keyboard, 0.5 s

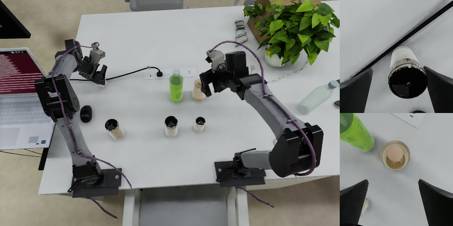R 167 681 500, -42 66 63, 83 0 55, 87. L -400 804 633, 27 87 42, 86 -2 -52, 86. Camera 853, -1 88 47, 100 2 0

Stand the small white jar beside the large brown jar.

R> x1 L> f3 w2
